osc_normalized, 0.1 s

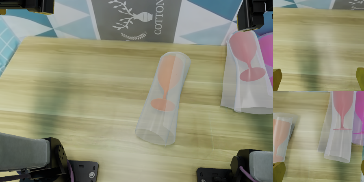R 268 -247 280, 40 1 -92, 3 -100 0, 94. L 271 275 313, 49 1 -87, 2 -100 -1, 94. Camera -84 3 551, 55 6 -83, 6 -100 -3

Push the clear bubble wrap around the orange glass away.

[-0.007, 0.077, -0.050, 0.010, 0.028, -0.010, -1.00, 0.000, 0.000, 0.000, 0.000, 0.000, 0.000, -1.00]
